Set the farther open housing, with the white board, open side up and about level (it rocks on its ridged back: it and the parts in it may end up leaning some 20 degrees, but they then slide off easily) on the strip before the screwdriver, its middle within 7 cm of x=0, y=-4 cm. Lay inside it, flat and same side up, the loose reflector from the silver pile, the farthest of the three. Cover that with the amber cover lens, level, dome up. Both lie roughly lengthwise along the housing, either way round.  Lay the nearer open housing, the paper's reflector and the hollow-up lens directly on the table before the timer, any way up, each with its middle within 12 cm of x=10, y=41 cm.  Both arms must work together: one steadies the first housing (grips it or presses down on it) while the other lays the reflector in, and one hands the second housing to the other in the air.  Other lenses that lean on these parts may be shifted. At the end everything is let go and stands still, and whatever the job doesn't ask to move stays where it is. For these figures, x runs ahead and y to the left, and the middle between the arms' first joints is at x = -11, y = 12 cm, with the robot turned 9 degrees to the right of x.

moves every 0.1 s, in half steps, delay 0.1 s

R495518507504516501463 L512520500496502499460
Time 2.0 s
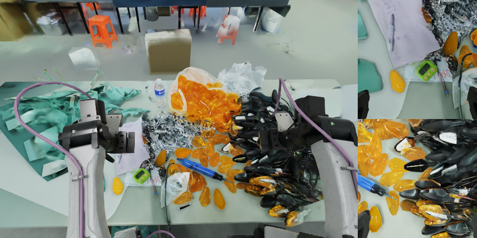C548 R584630339498588547600500503090 L447630335498588548600500504090

R487534514508532499463 L524540500494502499460
R483546517510544500482 L535556500492502501476
R486540522516552499500 L536554500494502501500
R495532530520560500500 L532544502500500502500
R499532530522564500500 L530542503500498500500
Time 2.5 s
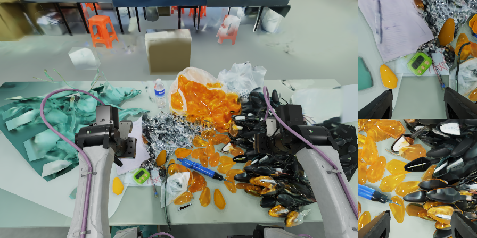C548 R579640341506588547599500487053 L453641335500592540600500500047

R500532533522564500500 L532542504500498500500
R501534531525566498500 L531544506500498500500
R501534531525566498500 L533546506500498502500
R499538530523566498500 L531546506500496502500
R501542529521566498500 L531546506500496500500
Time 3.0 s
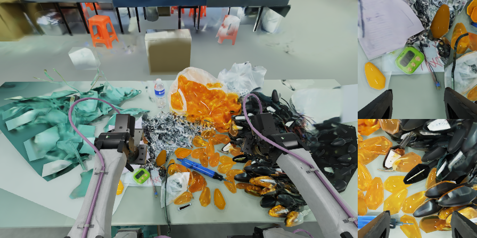C548 R576650345523584549590502456053 L460652334501594534600500497047

R501542527521566498500 L531548508498496500500
R502544525521566498500 L531550508496496499500
R500542522521564498500 L533552508496498499500
R498544520521564496500 L533558508494498501500
R499544516519564495500 L533560506494498501500
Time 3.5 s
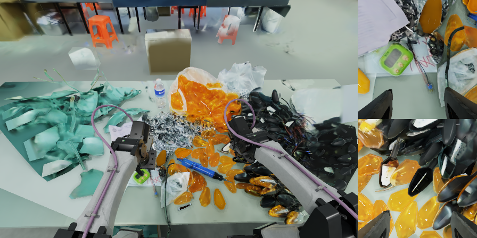C548 R572660350539580545569506428053 L467663334502595530600500495047

R499542516519564495500 L533560508494498501500
R499536518521562496500 L529560507494498501500
R499532518523562494500 L527560509494498499500
R499534514521560494500 L527560509494498499500
R504542511518558491500 L519564509
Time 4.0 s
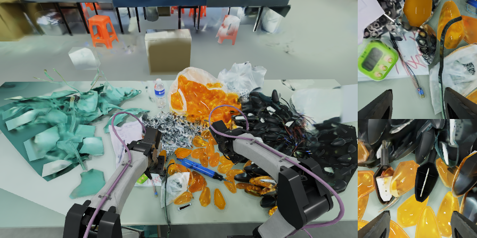C548 R569672355553577535539514409053 L474676334502597524600500493047

R509544508516556491500 L514564511
R512528500510542490500 L506544509
R519522495506526491500 L506530511
R521516494504512491500 L504520511
R525518496500506490500 L503524507
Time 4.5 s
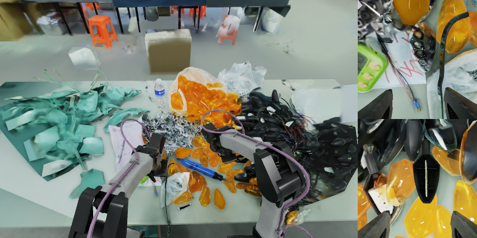C548 R567682357560576526514522403053 L476685335502597523600499493047

R525526494498502487500 L502524502
R525526494496502487500 L502520500
R526524492494502487500 L502516500
R527518495494502489500 L502516498
R528518493494502489500 L500518498
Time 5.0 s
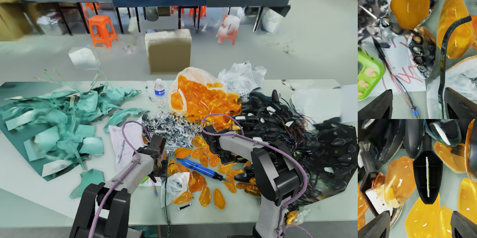C548 R568686358560575527513524404053 L477688336503597524600499493047

R528518491492500486500 L501518496
R526518490492500486500 L501516496
R524512488490500486500 L501512496
R524506488492500486500 L499508496
R523502488492500486500 L499508494
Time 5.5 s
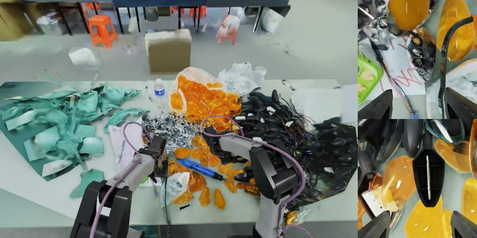C548 R569689359560575527512525404053 L477690337503597525600499493047

R523502486490500488500 L499508494
R523502486490500488500 L499506494
R523502486490500488500 L499504496
R521502485490500488500 L498502498
R515502486492500490500
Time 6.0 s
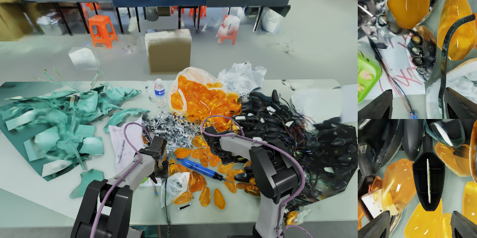C548 R570689359562574527513524404053 L477691336502597524600499494047

R510502490493500493500
R505500493
hold
hold
hold
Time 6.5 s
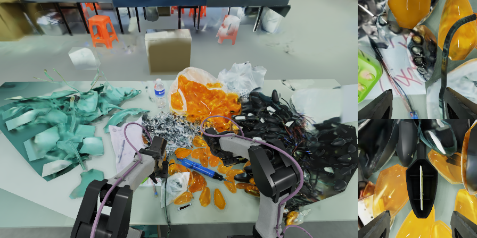C548 R572689357565572524514520403053 L477691336502597524600499494047

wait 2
R511524504502498502500 L507528507
R525548509502494502500 L514556515500502500500
R523544510502494502500 L511552516
R520540526506496503500 L508546522
R516534537509496506500 L506536534511500498500
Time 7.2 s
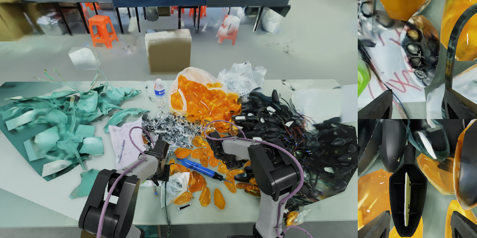C548 R576695355565572522515516402053 L478699336501598519600500493047

R518534534509496504500 L506536534511500498500
R519532528508496503500 L503536527508500499500
R508520526508496503500 L504522523509500497500
R501512527509496506500 L502512523509500497500
R496506522507498505500 L503504519509500497500
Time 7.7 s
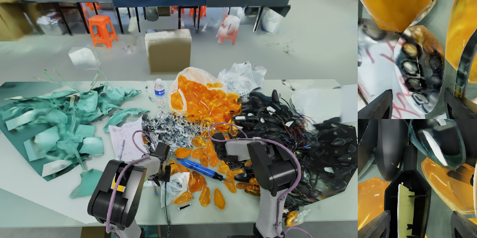C548 R581701358565572523516517403053 L478706338501598521600500493047

R495504515507498505500 L502502513506500499500
R494504513506498503500 L502502511
R494504511506498503500 L500502510
R494502511505498505495 L501502508504500499495
R494502511505500505495 L501502508504500499495
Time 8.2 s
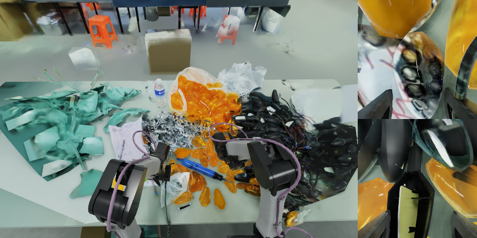C548 R581701359565572525516519403052 L478706339501597522600500493046

R494502509504500503490 L501500506502500498490
R495502505502500502490 L503500505503502496490
R495502505502500502490 L503500505500502498490
R495500503502500502490 L506500501500502498490
R495500503502500502490 L506500501500502498495
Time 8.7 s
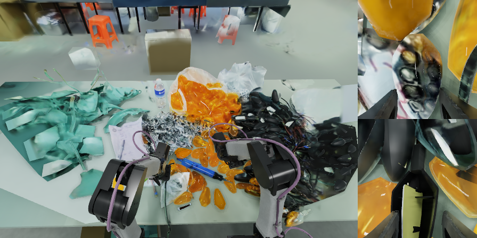C548 R581701360564572526516520403036 L478707340500597524600502493038

R495500503502500502490 L504500501498502498495
R498500502500500502490 L502500500498500498495
R498498502500500502490 L502500498498502498505
R498498502500500500490 L504500499
R498498502500500500490
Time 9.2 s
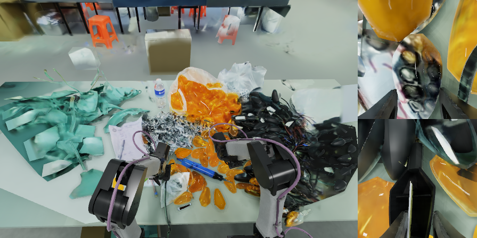C548 R581702360564573526516520403021 L478707340500597524600501493038

R500498502500500500495
R500498502500500500495
R500498502502500500495
R500498502502500500505
R486478499 L500484498
R474458497 L497468495
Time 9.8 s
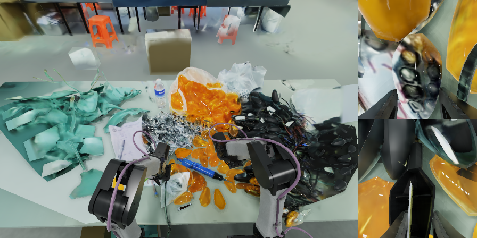C548 R581702360564573525516520403021 L478707340501597524600501493038

R458434495 L487448492
R445416490 L474432487
R434398484 L460412485505496505500
R431390475 L453406479507498507500
R458418472 L459432478503498509500
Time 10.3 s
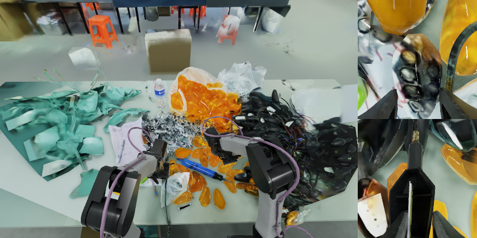C548 R570691362562573528517522404021 L477699339506597523600496492038

R487450469496504497500 L471460483500498510500
R510474469495506495500 L480482488498500510500
R514482478497504495500 L481486493500498510500
R511480484 L482484499503498509500
R510482490 L484484501504498509500
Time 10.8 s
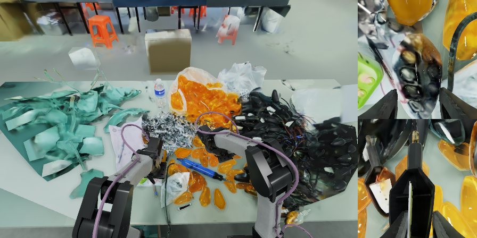C548 R565685359563573526517520403021 L475694336505598521600496492038

R508482491 L485484503505498507500
R507488493 L487484506507498507500
R507496495 L491488506505498505500
R505502497 L493494505
R504502499
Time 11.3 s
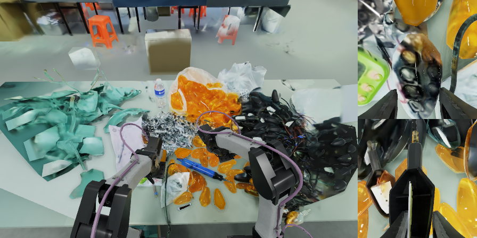C548 R565683358563573526516521404020 L474692336503597523600499492038

hold
hold
hold
hold
hold
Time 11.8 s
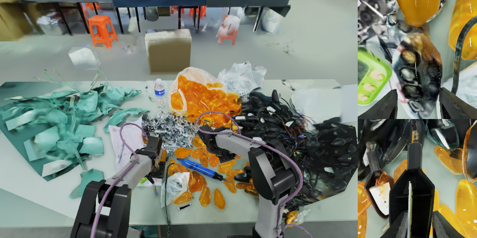C548 R566683358563573526516520404020 L473692336502597523600500492038

hold
hold
R489496496496488497500 L474502485500484500500
R477490492493478495500 L448504470500470500500
R477488494495478495500 L449504468500470500500
R468480496495470495500 L443508457498464500500
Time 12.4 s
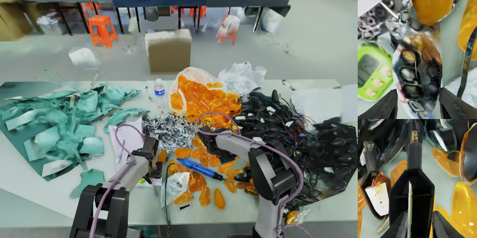C548 R566683357564572526520517404020 L469691335500597525600500500038

R464478496495466495500 L437512454496460499500
R468482496495470495500 L447514456494464499500
R466480498495468493500 L443514453494462499500
R464480498493466493500 L440514451496460499500
R468484496495470495500 L447514454496466499500
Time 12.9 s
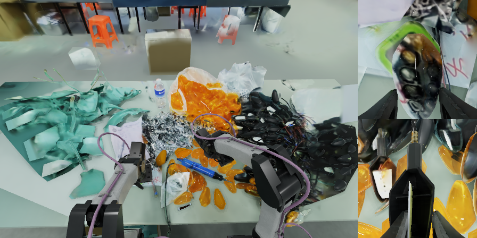C548 R561680355562571534537512408020 L457691330495597525598499522038

R466482498495468495500 L445512454496464499500
R464482498495464493500 L441514453494460499500
R468484498495470493500 L451516455494466499500
R464484500495468495500 L450516452494464499500
R462484499495466495500 L444514449494462499500
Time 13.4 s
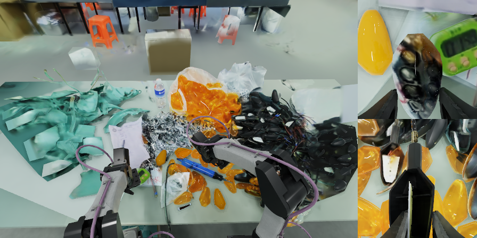C548 R557678353558570541554505416020 L445691323489597523589499545038

R467488500497470495500 L451514455494466497500
R464488500498466498500 L450514452494464497500
R462488499498464500500 L448516450494462497500
R465488502500470500500 L457516456496468497500
R459488503501466504500 L455518455496466497500
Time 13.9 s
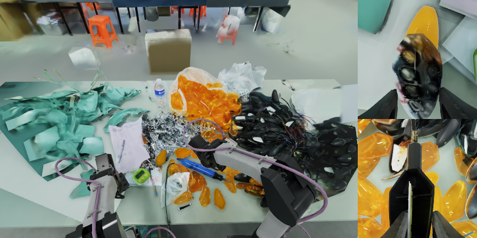C548 R553676351553570548568499427020 L432691316484597519576500565038

R453492502503462509500 L449520454496462497500
R459494501503468509500 L458518464498468498500
R451492503503464515500 L470544472498476498500
R444494506503460517500 L477570480498482498500
R450498505501466516500 L485568483497486495500
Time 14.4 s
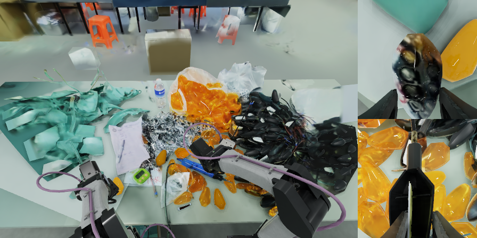C548 R550675349544570557580499440020 L423694310480597516562500579038

R442496506503462517500 L491556494500490498500
R438496505503458519500 L493544507504496503500
R433496500503452519500 L497542504
R429492501504450521500 L502538500
R424490505506448523500 L502524500
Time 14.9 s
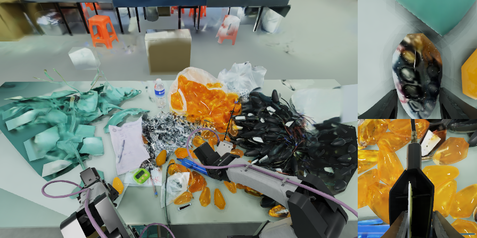C548 R546676347529572563590502457020 L421703308481597513558500581037

R424492505506446523500 L502518500
R422490504506444523500 L505516497
R422486506506444523500 L508516491
R420484506508444524500 L510518490497496495514
R420482504508444526500 L510518490497496495511
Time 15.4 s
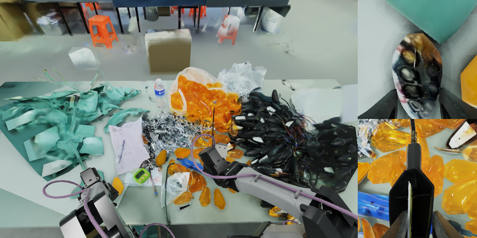C548 R539677345506574567598508483020 L420704309479597515558500581040

R424482505508444526500 L510514492496498497506
R424478505510444526500 L505508497
R426476505510448526500 L502472500
R428472505511450526500 L500440500
R432470506512454524500 L500420502
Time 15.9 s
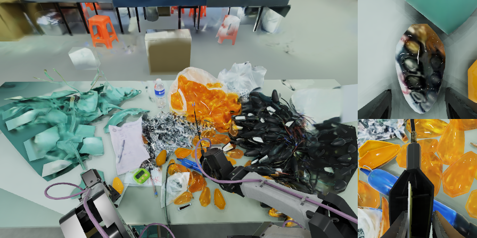C548 R532679343483575564599515509020 L421705307481597513557500582048

R434470506512454524500 L508408510
R432468504512452524500 L527412509497500495500
R438468505512458524500 L536432500493500493500
R438468503512458524500 L550444507490498490500
R439468501512458523500 L563452511488498490500
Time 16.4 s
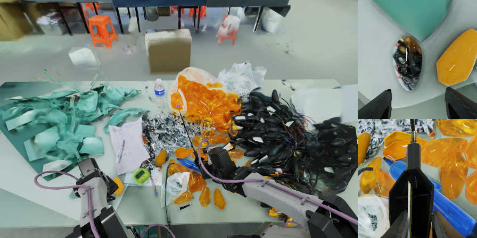C548 R527679342466574559594521528020 L423690312480597516558499582048

R439468501512458523500 L570452519490498490500
R439470501512458523500 L569454521490494490500
R441472500510458522500 L569458521488492490500
R442476498510458522500 L571460523488492490500
R449478499509466520500 L549472509489492492500
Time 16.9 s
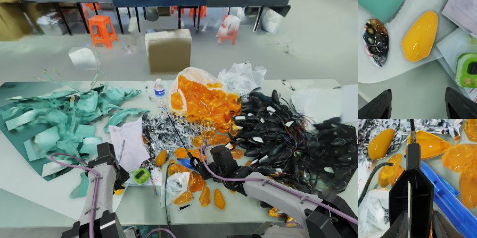C548 R522678341453571553587525543020 L436681320485598513560498580048

R447476501511464520500 L547470509489490492500
R447476501510462522500 L555468512487492492500
R445474498510460522500 L570460527489496492500
R451472501511466520500 L550470515491496494500
R449468501510466522500 L549470509489492492500
